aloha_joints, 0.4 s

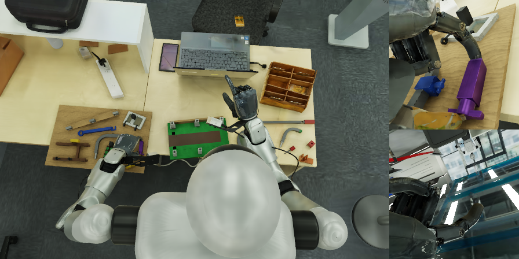R joints -32 4 25 -77 79 -37 -6, 476 -50 349, 84 51 -16, 16 5 99, 92, tips 22 85 135, 19 185 133, 2 107 74, -19 110 78, -39 109 74. L joints -9 31 -25 -86 -54 -12 4, 335 306 18, 1 -5 -100, -100 -1 -1, 61, tips 55 -99 122, 64 -168 128, 28 -105 67, 7 -114 72, -12 -119 68. Camera -21 46 1323, 33 1 -94, 3 -100 0
[-0.157, 0.541, -0.430, -1.504, -0.951, -0.207, 0.073, 0.64, 0.055, -0.099, 0.122, 0.064, -0.168, 0.128, 0.028, -0.105, 0.067, 0.007, -0.114, 0.072, -0.012, -0.119, 0.068, -0.563, 0.074, 0.428, -1.349, 1.378, -0.637, -0.103, 1.00, 0.022, 0.085, 0.135, 0.019, 0.185, 0.133, 0.002, 0.107, 0.074, -0.019, 0.110, 0.078, -0.039, 0.109, 0.074]

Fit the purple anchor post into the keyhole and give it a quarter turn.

[-0.145, 0.553, -0.419, -1.552, -0.940, -0.239, 0.089, 0.19, 0.055, -0.099, 0.122, 0.064, -0.168, 0.128, 0.028, -0.105, 0.067, 0.007, -0.114, 0.072, -0.012, -0.119, 0.068, -0.534, 0.048, 0.436, -1.417, 1.313, -0.529, -0.123, 0.56, 0.023, 0.094, 0.133, 0.019, 0.170, 0.137, 0.002, 0.107, 0.074, -0.019, 0.110, 0.078, -0.039, 0.109, 0.074]
